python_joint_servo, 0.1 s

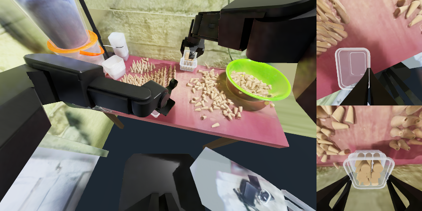R joints -85 7 114 -32 59 35 -57, 785 -164 95, 20 -4 -98, 24 97 0, 77. L joints 67 -20 -101 120 71 65 -62, 446 5 58, 23 -18 -96, -62 -78 0, 1. Torso joints 100. Base. Camera 218 26 465, 51 0 -86, 0 -100 0
right.servo_j([-1.484, 0.115, 1.987, -0.550, 1.027, 0.611, -1.002])
right.gripper.move(0.077)
left.servo_j([1.164, -0.342, -1.771, 2.098, 1.245, 1.137, -1.082])
left.gripper.move(0.001)
torso.move(0.100)
base.move(0.000, 0.000, 0.000)

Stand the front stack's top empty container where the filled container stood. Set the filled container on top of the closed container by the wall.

right.servo_j([-1.475, 0.109, 1.987, -0.538, 1.028, 0.605, -0.999])
right.gripper.move(0.074)
left.servo_j([1.161, -0.342, -1.772, 2.092, 1.244, 1.133, -1.079])
left.gripper.move(0.000)
